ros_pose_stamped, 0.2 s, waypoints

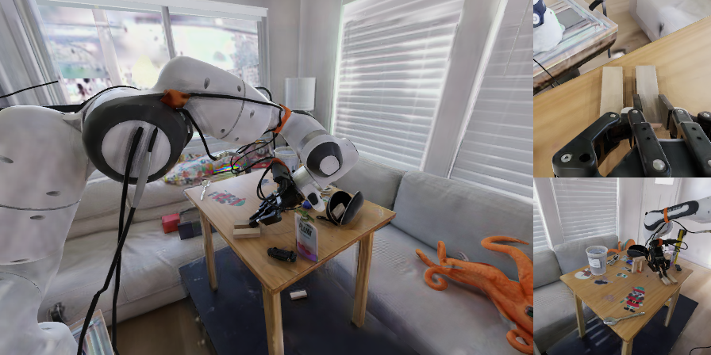R 498 -13 21, -59 52 -62, 66 75 0, 25. Camera 124 -454 402, 64 66 -39, 71 -71 -2
pose: {position: {x: 0.4976, y: -0.0134, z: 0.0205}, orientation: {x: -0.318, y: -0.841, z: -0.155, w: 0.409}}
gripper: {position: 0.0247}

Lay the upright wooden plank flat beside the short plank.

pose: {position: {x: 0.4986, y: -0.0124, z: 0.0188}, orientation: {x: -0.314, y: -0.842, z: -0.156, w: 0.410}}
gripper: {position: 0.0003}
